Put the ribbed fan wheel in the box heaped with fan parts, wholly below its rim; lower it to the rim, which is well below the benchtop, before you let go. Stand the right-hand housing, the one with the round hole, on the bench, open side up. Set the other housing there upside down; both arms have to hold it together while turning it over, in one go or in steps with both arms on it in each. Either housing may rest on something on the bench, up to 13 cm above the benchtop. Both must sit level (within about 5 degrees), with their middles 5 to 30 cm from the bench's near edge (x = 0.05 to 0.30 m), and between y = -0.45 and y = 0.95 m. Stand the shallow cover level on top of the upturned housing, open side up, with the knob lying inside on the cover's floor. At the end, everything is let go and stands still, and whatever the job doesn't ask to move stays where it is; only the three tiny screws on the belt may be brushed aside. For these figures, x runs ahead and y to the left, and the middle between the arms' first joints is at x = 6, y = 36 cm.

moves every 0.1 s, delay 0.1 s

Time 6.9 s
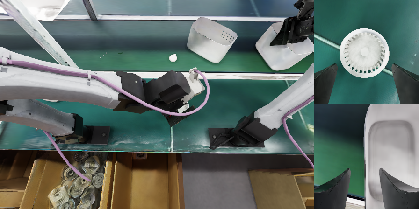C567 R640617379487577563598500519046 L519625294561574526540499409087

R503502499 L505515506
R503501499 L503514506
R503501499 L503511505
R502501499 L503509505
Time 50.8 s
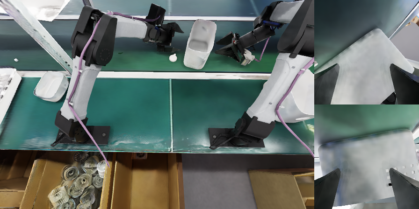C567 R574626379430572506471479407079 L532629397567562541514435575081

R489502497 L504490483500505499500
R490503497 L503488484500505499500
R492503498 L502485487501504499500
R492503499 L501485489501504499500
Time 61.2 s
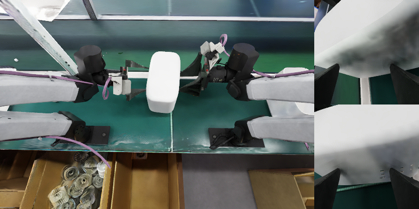C567 R521613320402515512515520597079 L490617321598519501488566426081

R493519499502497498500 L510517490499507500500
R493517499503497499500 L510514490499507499500
R493519499502497499500 L510515489499507499500
R494514498501497499500 L510510488498508499500
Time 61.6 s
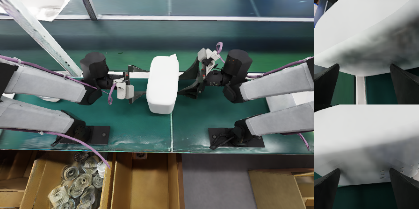C567 R521619321402516513516518597079 L490623321598520503488566426081

R494512498501497499500 L511507488498508499500
R494510499501497500500 L511506488498508498500
R494512499501496500500 L510507488498508498500
R494512498500496500500 L511507488498509499500
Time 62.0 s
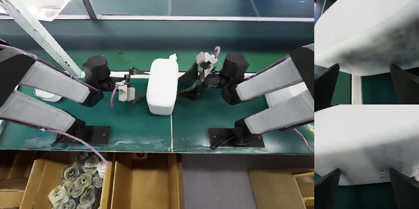C567 R521622321402516513516518597079 L490626322598521503488566426081

R494510498500496500500 L511505487498509498500
R494510497500497500500 L511505487498509498500
R494510497500497500500 L511506486498510498500
R494509497499497499500 L511504486498510498500
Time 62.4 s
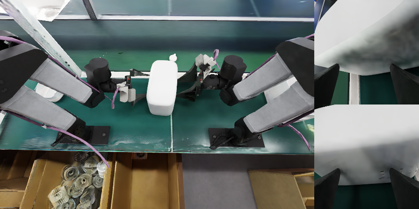C567 R521624321402516513516516597079 L490628322598521504489567426081

R494507497498496499500 L511503486497510498500
R494507497499497499500 L511502486497509499500
R494507497499497499500 L511502486497509499500
R494507497498497499500 L511502486497509499500
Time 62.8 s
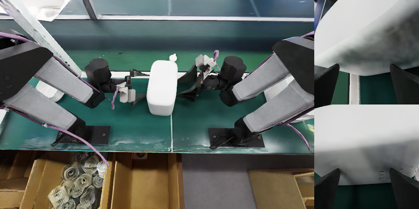C567 R521624321402515513516516597079 L490628322598520504489567427081

R494507497498497499500 L511502486497509499500
R494507497498497499500 L511502486497509499500
R494507497498497499500 L511502486497509499500
R496508497498497499500 L509504489497507500500
R497509497497498498500 L507506491496505500500
R501511497496499498500 L501509496496502502500
R504512497496500498500 L496512500495499503500
R512509496496500498500 L488508502496499503500
R520506496496500498500 L481504503497499502500
R522498503499501499500 L477496505498498501500
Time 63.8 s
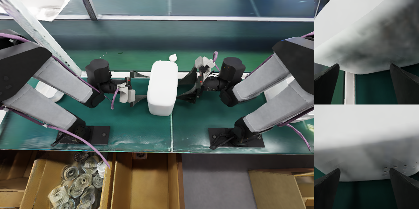C567 R525627319403519512517524596079 L486630322597523504488564424081

R519491510503501500500 L476494504498498500500
R517494521501503498500 L472496506496495501500
R517495535501505497500 L468500508493492502500
R519495546501508495500 L463502509492489502500
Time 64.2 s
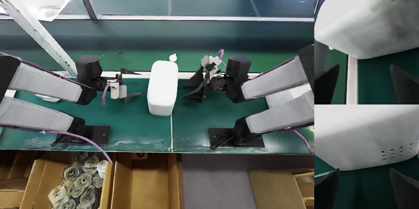C567 R530627322404523514521531593079 L477628324596526510492559419081

R522496549499510493500 L461501510492488501500
R518497540501509494500 L471500508495491501500
R519499542501511491500 L471497508495490500500
R522503542496513489500 L466496510494487500500
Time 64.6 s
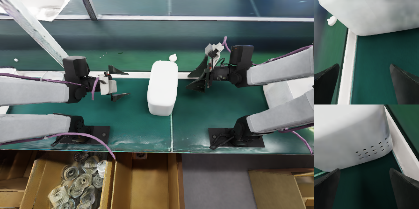C567 R535625333407531521532535588079 L464630324593531522505547412081

R520502538497512490500 L473493512496490500500
R520504540497513488500 L472490515497489499500
R520507539493514486500 L466489516496486499500
R518507534495512488500 L472489513498489499500
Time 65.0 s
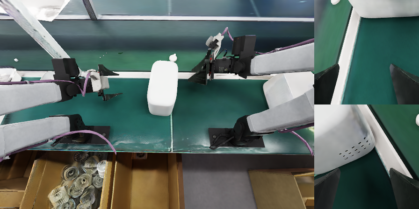C567 R538624340413541527543537582079 L455630325589534532518539410081

R517507535495514486500 L471487514498488500500
R516509535492516485500 L466487513496486500500
R514508531493513488500 L472488513498488500500
R510507531493514488500 L469487514498488501500
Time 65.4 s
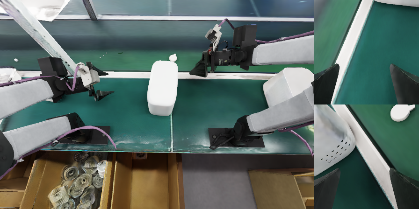C567 R542624349423552536557534575079 L446628326583536543531534411081

R507508530491516487500 L463488512495485500500
R505507526492514489500 L468489512497487501500
R505507529492516489500 L466489512497487502500
R503507530491518488500 L461490509493485502500
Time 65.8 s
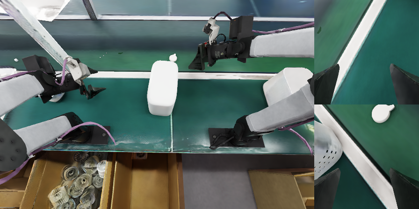C567 R542624354433562540569532565079 L437625327576539552545527415081

R502506527492516489500 L465491510495487502500
R500505528493518489500 L462492510495487503500
R499505529493520489500 L458494506492485501500
R499505527493518491500 L461494506493487501500
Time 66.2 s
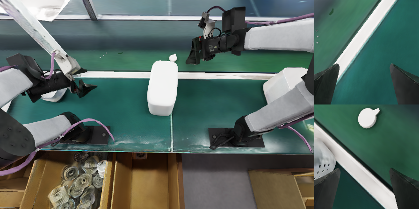C567 R539624361445571544580528553079 L426622328566544561558521421081

R498504527494520491500 L459494506493487502500
R496504527493521490500 L456495504491486502500
R494504525494519491500 L458496504491487502500
R493504525495520491500 L457498502490487501500
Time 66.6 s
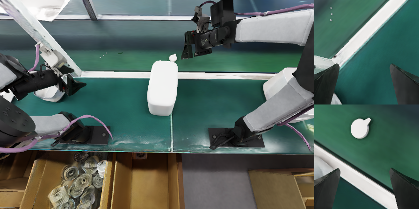C567 R535623366458578547589524539079 L414620329556550566569517429081

R493504524494521491500 L454500499489486500500
R492504522495520491500 L455500499490487501500
R491504521495520490500 L455501498490487501500
R491505519495520489500 L454502496489486500500
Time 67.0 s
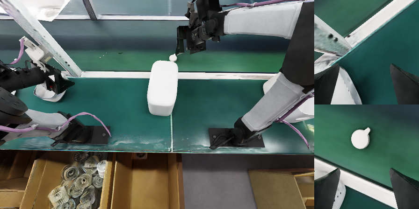C567 R529622369473584547596519522079 L401620328545558568579511439081

R491505519496519489500 L455503496489486500500
R491505516497519489500 L454505494488485499500
R492505514496519488500 L453506493487484498500
R494505513497517488500 L457507492488484497500
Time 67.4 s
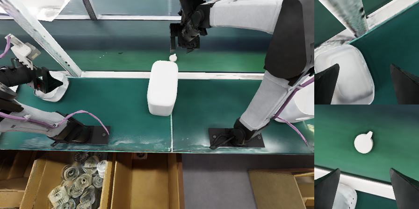C567 R524622370487589544599511509079 L389620327535564568586508449081

R496505513498514489500 L458507492488483497500
R499506511499512490500 L460507492489483497500
R500506510500510491500 L462507493490484497500
R501506509500508493500 L470506495492487498500
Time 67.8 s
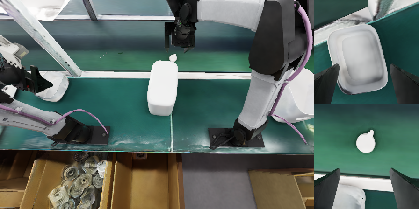C567 R521622371499591541600502498079 L378621324525571566593502463081

R503507509501506494500 L473505497494489498500
R504507509501505495500 L474504497494489498500
R504507508500503495500 L474504498495489499500
R503508507500503496500 L477504498496490499500
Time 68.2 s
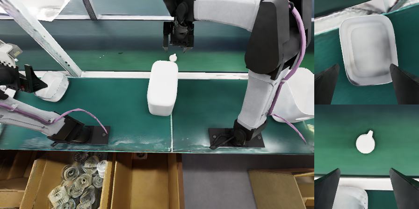C567 R521621371501591542600501495079 L373622324520574564595501469081

R503508507500502496500 L480504498496491498500
R503507505500502496500 L481504498496492498500
R502503504 L481504499497492498500
R501500502 L480503499497492499500
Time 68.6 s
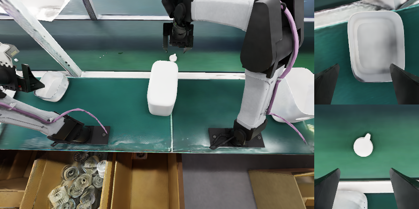C567 R521623373505591542600497493079 L370622323516576563597500475081

L481503499497492498500
L484503499498494498500
L487503499498495498500
L488503500499496499500
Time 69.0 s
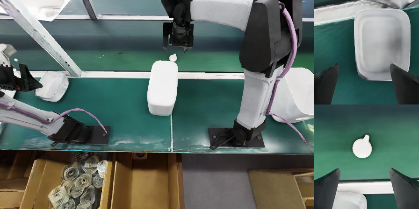C567 R522623373506591542600497493079 L369622323515577563598499478081

L489502500499497499500
L489502500499497499500
L490502500499497499500
L493502500499497499500
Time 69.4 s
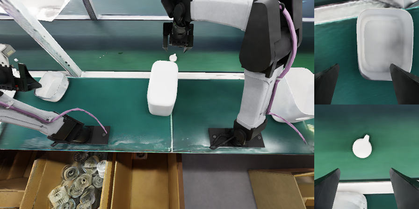C567 R521623373506591542600497493079 L367622323514577562598499480081

L496502500
L497501500
hold
hold
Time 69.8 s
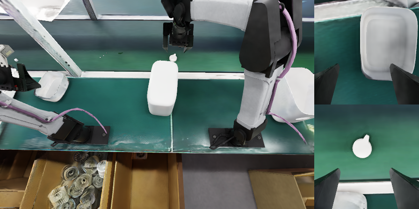C567 R521623373506591542600497493079 L366623323513577562598498481081

hold
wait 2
R498505501500500501486 L499505502498500500460
R498511502500500501486 L499510504496500500460
R497523504499500501492 L500521508491500501477
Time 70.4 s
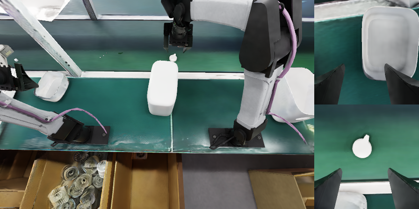C567 R521624373506590542600497493066 L365624323512578561598498482041

R497530505 L501526511489500501500
R500532501 L504525509488499500500
R502529498 L505523505488498500500
R503525497 L504519505489498501500
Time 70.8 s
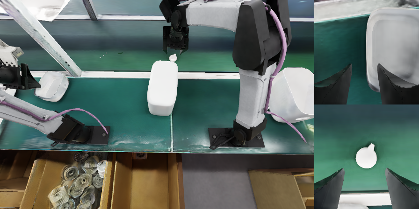C567 R519631376505590543600498493066 L364632327511585552598498483040

R504523497 L505517505491499501500
R505522497 L504515504492499500500
R505520496 L504512503493500500500
R505518496 L503510503494500500500
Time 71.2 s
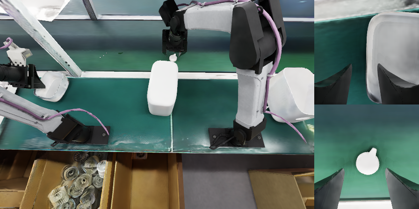C567 R519635377505590543600498493066 L365636328510588546599497484040

R506516496 L503508505495500501500
R506516496 L503507505495500502500
R506516496 L504508505495501501500
R506514496 L503506503496501501500
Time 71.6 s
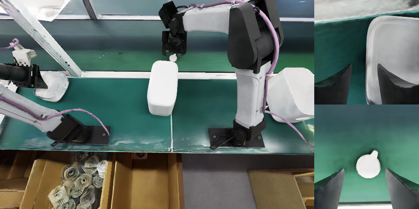C567 R519637377505590543600498493066 L365638329509590542599497484040

R506512495 L502504502
R506511495 L502501502
R506510495 L503501503
R506510495 L503501503
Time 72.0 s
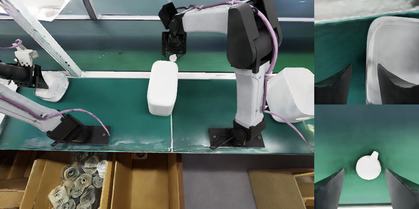C567 R519638377505590543600498493066 L365639329509591541599498485040

R504507496 L503501502
R503504499 L503501501
R503502500
R503502500
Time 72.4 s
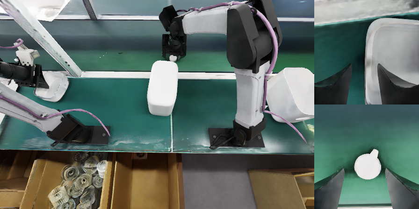C567 R519640376505591542600498493066 L365639330509591540599498484040

R503502500
R503502500
R503501500500500499464 L501500500500500499460
R503502500500500499464 L501500500500500499460
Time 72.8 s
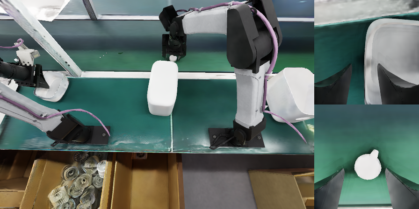C567 R519640376505591542600498493050 L365639330509591540599498483018

R502501499500500499480 L501500500500500500483
R501501498499500500491
R501502498499500500491
R501501498499500500491
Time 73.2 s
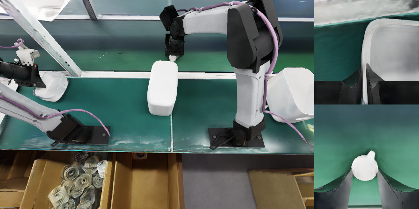C567 R520640377505591542600498493040 L365639330509591540599498483004

R501502498
R501501498
R501501498
R501501498
R501502498
R501502498
R501501498
R501502498
R501496498 L500495500
R501490498 L500489500
R502476497500499500490 L501475495501500499496
R502461497501498501490 L501461491
R507449493503493504490 L504448484506499501496
R510438492506488508490 L508442478509498501496
